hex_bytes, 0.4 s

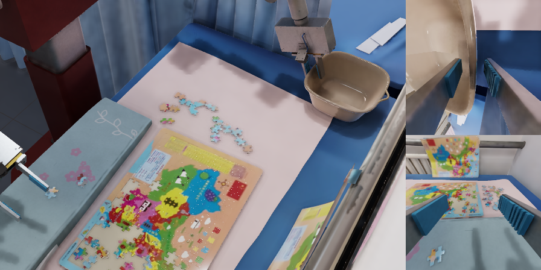R -362 900 561, 79 36 -49, -53 0 -85, 74. L 313 984 1033, 33 92 -19, -77 38 51, 33. Camera 1051, 0 77 63, 100 0 0

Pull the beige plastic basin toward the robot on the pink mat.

8008008008008008000007FA8008007F7801807FFF
